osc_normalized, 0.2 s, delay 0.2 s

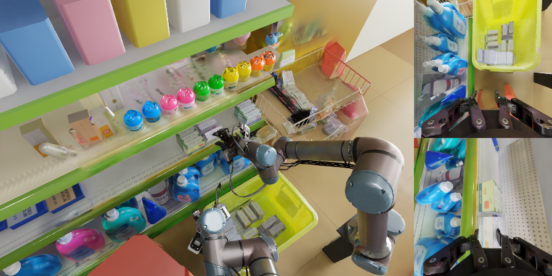R 680 39 593, 85 17 -49, 50 -1 87, 46. L 388 311 514, 25 0 -97, -97 0 -25, 46. Camera 111 465 1584, 49 -32 -81, -54 -84 0

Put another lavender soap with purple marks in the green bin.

[0.074, -0.003, 0.043, 0.000, 0.000, 0.000, -0.05, 0.000, 0.000, 0.000, 0.000, 0.000, 0.000, -0.05]
